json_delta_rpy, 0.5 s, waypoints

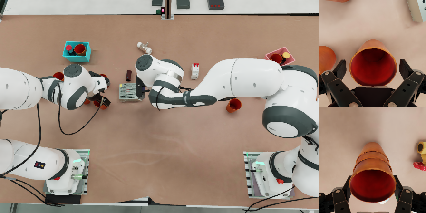R 347 28 117, 3 -18 -98, 100 5 2, 68. L 327 380 60, 0 0 -100, -41 -91 0, 88. Camera -39 29 1061, 32 2 -95, 1 -100 -1

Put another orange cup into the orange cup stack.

{"right": {"position": {"x": 0.2, "y": 0.0, "z": 0.1}, "rotation": {"roll": 0.0, "pitch": -0.1, "yaw": 0.0}, "grip": 1.00}, "left": {"position": {"x": -0.1, "y": 0.1, "z": 0.0}, "grip": 0.51}}
